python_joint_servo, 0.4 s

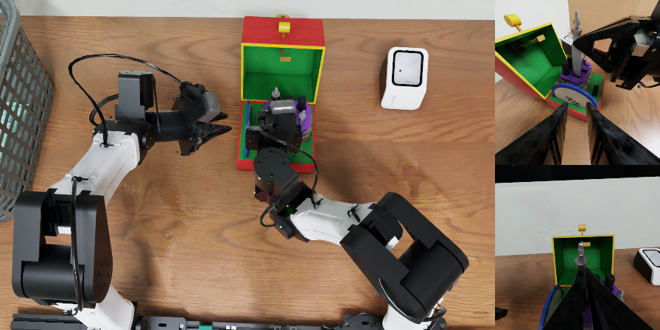R joints 45 108 47 59 48 2, 419 -22 185, 100 -7 -3, -7 -100 0, 5. L joints -1 103 62 -10 59 47, 394 81 151, 26 -87 -42, -96 -29 0, 26. Camera 27 26 893, 35 1 -94, 0 -100 -1
right.servo_j([0.788, 1.893, 0.817, 1.036, 0.830, 0.038])
right.gripper.move(0.005)
left.servo_j([-0.026, 1.802, 1.082, -0.183, 1.027, 0.821])
left.gripper.move(0.026)

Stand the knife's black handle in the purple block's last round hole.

right.servo_j([0.787, 1.924, 0.817, 1.048, 0.830, 0.036])
right.gripper.move(0.000)
